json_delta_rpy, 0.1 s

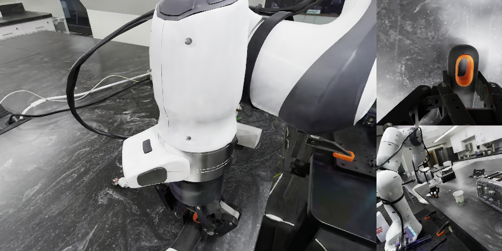R 381 396 23, 0 -2 -100, -100 7 0, 37. Camera 305 581 385, 35 -73 -59, -90 -43 0

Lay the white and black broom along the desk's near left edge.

{"arm": {"position": {"x": 0.0, "y": -0.3, "z": -0.4}, "grip": 0.00}}
